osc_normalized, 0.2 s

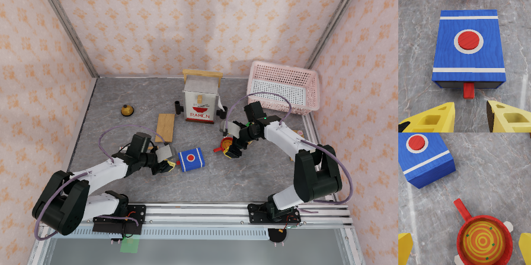R 275 -131 106, 12 59 -80, 98 -22 -2, 93. L 204 110 64, 23 -71 -66, -95 -31 1, 27. Camera -165 -1 939, 50 -1 -86, 0 -100 1

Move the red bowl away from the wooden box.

[0.031, -0.066, 0.006, -0.033, -0.015, -0.094, -1.00, 0.000, 0.000, 0.000, 0.000, 0.000, 0.000, 0.39]
